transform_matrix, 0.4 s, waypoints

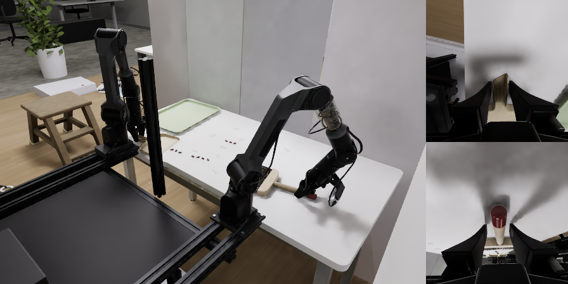R 260 -373 16, -9 47 -88, -99 -17 1, 44. L 127 366 15, -1 -5 -100, 97 23 -2, 34. Camera -579 -717 688, 65 58 -49, 67 -75 0
right matrix: 0.145 -0.986 -0.087 0.260 -0.864 -0.168 0.475 -0.373 -0.482 0.006 -0.876 0.016; gripper: 0.044
left matrix: -0.235 0.972 -0.012 0.127 0.971 0.234 -0.054 0.366 -0.050 -0.024 -0.998 0.015; gripper: 0.034

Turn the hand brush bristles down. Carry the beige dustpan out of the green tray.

right matrix: 0.147 -0.984 -0.102 0.261 -0.804 -0.179 0.567 -0.370 -0.576 -0.001 -0.817 0.020
left matrix: -0.242 0.970 0.013 0.132 0.970 0.242 -0.036 0.368 -0.038 0.004 -0.999 0.016; gripper: 0.031
